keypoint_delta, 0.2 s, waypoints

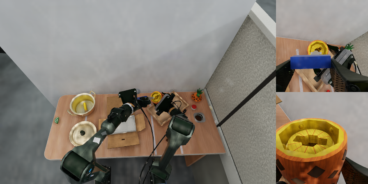R 142 906 559, -46 37 81, 60 -54 59, 82. L 24 759 462, 49 54 69, 82 -55 -15, 56. Camera 1001, 0 83 56, 100 0 0

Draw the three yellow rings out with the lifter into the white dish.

R499494501510482516486504488 L507490506491529483512496495
